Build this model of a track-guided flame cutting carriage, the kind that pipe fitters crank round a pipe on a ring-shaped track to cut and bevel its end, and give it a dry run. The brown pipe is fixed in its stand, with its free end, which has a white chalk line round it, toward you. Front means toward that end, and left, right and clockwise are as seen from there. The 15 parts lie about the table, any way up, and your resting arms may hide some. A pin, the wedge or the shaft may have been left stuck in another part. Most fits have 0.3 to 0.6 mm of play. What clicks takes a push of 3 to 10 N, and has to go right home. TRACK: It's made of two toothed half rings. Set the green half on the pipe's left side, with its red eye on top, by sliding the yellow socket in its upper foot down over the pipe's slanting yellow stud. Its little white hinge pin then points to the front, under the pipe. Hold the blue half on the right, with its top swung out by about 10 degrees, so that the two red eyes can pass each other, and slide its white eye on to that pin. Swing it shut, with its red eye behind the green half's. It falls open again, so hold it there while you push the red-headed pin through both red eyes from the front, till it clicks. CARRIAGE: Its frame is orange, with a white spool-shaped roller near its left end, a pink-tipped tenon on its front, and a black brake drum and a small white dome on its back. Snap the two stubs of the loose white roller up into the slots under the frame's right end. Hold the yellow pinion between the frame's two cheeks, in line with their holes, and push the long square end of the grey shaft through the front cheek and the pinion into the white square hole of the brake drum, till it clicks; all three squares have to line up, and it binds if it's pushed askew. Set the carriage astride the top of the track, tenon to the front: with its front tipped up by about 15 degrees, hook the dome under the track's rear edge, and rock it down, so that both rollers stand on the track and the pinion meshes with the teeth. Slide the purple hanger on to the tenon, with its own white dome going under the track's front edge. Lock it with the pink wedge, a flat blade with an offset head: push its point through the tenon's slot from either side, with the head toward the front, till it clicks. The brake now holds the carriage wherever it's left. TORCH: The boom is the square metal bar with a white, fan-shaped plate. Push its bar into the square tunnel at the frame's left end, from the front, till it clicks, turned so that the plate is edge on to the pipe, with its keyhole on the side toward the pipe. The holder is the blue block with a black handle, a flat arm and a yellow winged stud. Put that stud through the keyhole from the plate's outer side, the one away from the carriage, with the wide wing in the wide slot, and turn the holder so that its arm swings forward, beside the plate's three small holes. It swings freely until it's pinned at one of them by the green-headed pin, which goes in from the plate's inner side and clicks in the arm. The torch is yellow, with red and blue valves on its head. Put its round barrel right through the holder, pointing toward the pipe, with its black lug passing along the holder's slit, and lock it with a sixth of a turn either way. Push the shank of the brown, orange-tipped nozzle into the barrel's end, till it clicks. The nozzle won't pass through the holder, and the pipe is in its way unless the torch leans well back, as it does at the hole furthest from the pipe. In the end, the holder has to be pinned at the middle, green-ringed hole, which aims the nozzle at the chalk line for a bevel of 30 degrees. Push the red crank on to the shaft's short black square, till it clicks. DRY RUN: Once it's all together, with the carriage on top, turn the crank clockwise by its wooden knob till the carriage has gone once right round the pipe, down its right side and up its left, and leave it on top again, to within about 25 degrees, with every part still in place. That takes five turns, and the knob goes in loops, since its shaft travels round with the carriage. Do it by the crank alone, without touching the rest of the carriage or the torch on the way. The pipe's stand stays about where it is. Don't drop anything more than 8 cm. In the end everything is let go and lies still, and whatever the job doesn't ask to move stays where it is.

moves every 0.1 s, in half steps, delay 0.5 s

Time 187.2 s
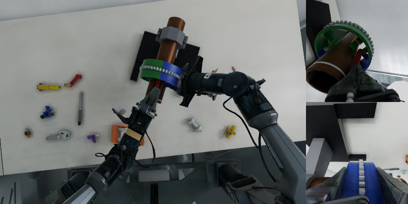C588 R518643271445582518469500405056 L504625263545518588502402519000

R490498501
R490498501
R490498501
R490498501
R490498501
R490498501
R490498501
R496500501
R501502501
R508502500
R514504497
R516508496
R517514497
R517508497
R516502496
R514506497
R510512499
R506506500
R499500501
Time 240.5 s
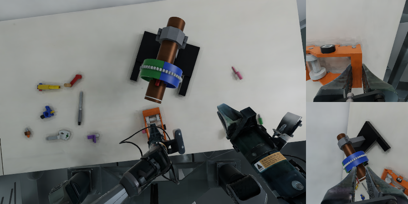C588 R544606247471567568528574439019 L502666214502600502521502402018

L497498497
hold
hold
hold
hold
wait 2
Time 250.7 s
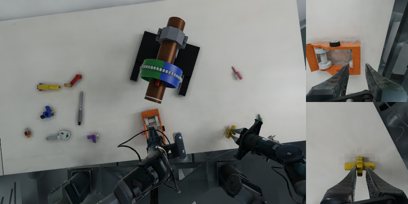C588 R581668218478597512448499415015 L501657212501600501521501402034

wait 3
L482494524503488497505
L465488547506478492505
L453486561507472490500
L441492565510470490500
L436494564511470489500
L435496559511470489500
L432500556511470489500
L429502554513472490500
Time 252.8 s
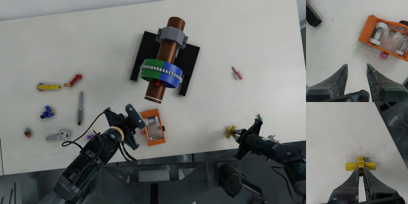C588 R581668218479597512448499415009 L472653235512597521561509422038

L438514517513480496500
L428516515514478497500
L417518515516474496500
L436516513513480499500
L436516507514480497500
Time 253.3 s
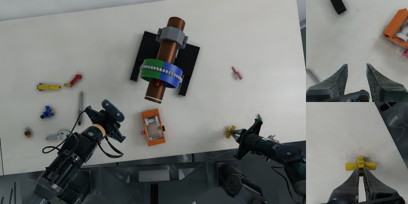C588 R581668218479597512448499415009 L458654240511595530573513433038

L428518504516478499500
L415522503517476497500
L436516501514482497500
L438518497516482499500
L432520491517480497500
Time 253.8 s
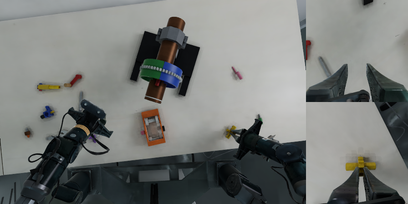C588 R581668218479597512448499415009 L445657243508591540583517446038

L419524487518476496500
L443518491514484497500
L451518484514484494500
L451520479517482492500
L451522473516480490500
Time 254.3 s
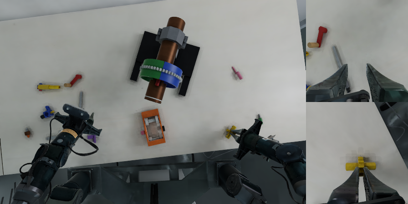C588 R581668218479597512448499415009 L430660243502587550590520461038

L466518477513486490500
L479518479511488486500
L487520476513488482500
L494520475511488480500
L500516477510490482500
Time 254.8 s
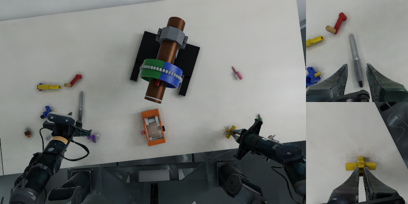C588 R581668218479597512448499415009 L417664240495581559595522478038

L503512483507494487500
L510510484507494484500
L514510483507494482500
L518510482507494479500
L517508483507494479500
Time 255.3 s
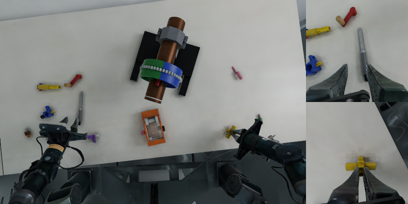C588 R581668218479597512448499415009 L413667236496576565598515488038

L514506486504496484500
L511504492503498492500
L510506493
L508506492
L506506492
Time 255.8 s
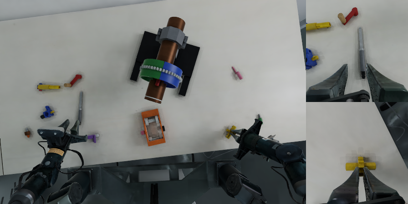C588 R581668218478597512448499415009 L413668234500572569600505494038

L503504494
hold
hold
hold
hold
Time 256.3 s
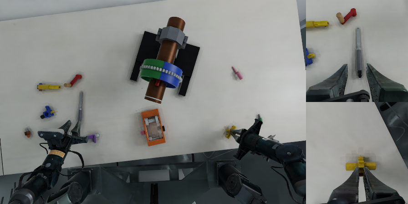C588 R581668218478597512448499415009 L415668233503571571600501494038

R500484500
R500468500
R500456503
R499450501500498497492
R490462513499480496492
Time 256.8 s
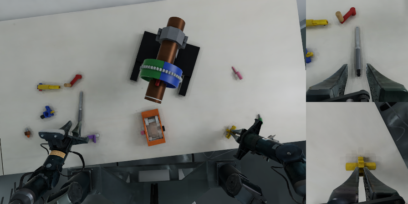C588 R581668219479597512448499415009 L415669232504571571600500495038

R483474525496466493492
R476482535496456490492
R472488537494452489492
R467492538494452489492
R465492538494454489492
R460494537496454490492
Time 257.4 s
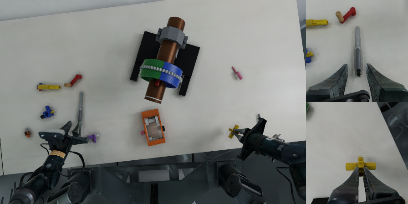C588 R581662221480597511453500412009 L415669232503571571600500495038

R456494535496454490492
R450494535496452487492
R446494534497452486492
R442496532499452487492
R439496530499454487492
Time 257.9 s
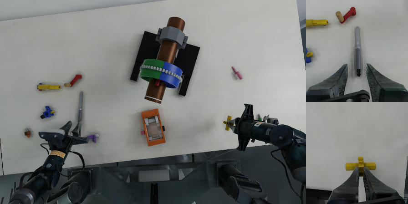C588 R575661230485599503486500401009 L415669232503571571600500495038

R433498527500454486492
R435498523500456486492
R455496514501470490492
R463496508500476492492
R465494507500478492492
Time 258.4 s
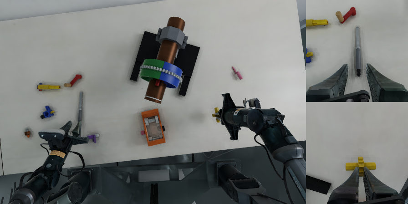C588 R564662238492600497521499402009 L415669232503571571600500495038

R472494506501482493492
R483500503500488494492
R493508501501494496492
R499506501
R500506503
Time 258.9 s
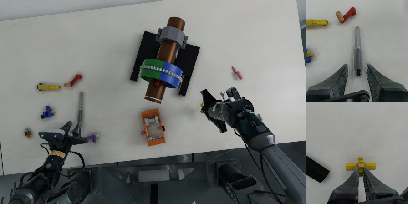C588 R553663243499600497544498410009 L415669232503571571600500495038

R501508501
R501512499
R503508497
R501506496
R503504497
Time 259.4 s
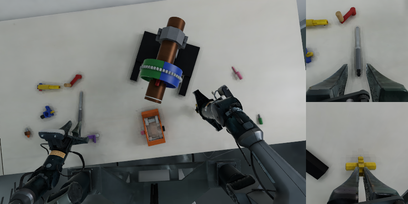C588 R549665243502600496552495414009 L415669232503571571600500495038

R503506497
R503506497
R504504496
R504500496
R503500494
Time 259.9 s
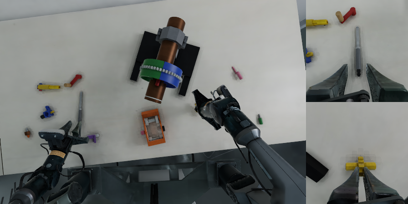C588 R549667244502600497552496414009 L415669232503571571600500495038

R503498494
R504500496
R504500496
R504500496
R503500497
R503500497
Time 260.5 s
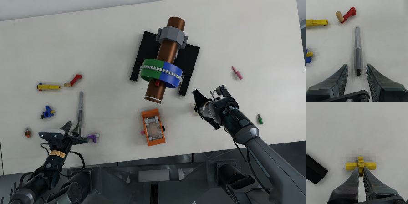C588 R549668244502600497552496414009 L415669232503571571600500495038

R503500497
hold
L503498506497500497500
L506496508494500494500
L504494510494500494500
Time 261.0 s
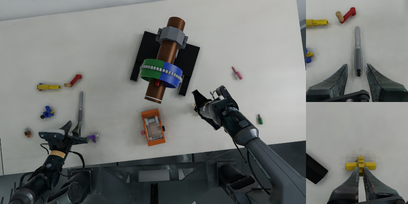C588 R549668244503600498551497414009 L415669232503571571600500495038

L503492511
L501492510
L499492510
L497492511
L497492511
L499494507
L500496503
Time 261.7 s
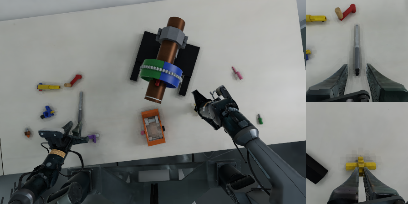C588 R549668244503600498552497414009 L416669232505573568600496496038

hold
hold
hold
hold
L500508506
